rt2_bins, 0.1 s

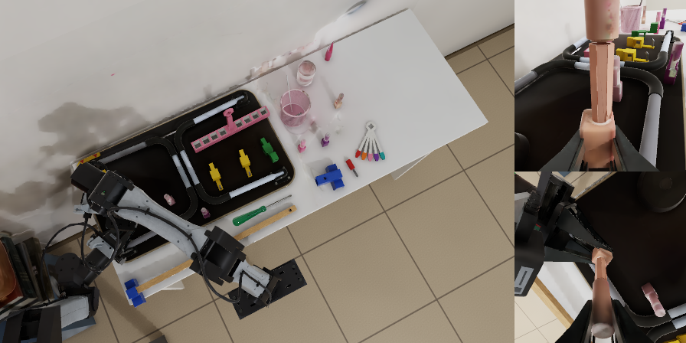R 313 -15 187, 0 20 -98, 85 -51 -10, 16. L 314 10 83, 42 -89 -19, -91 -41 -9, 19. Camera 15 -224 1249, 23 -12 -97, -45 -89 0

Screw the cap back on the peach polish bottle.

0 128 129 122 128 128 128 230 128 128 128 128 129 128 230
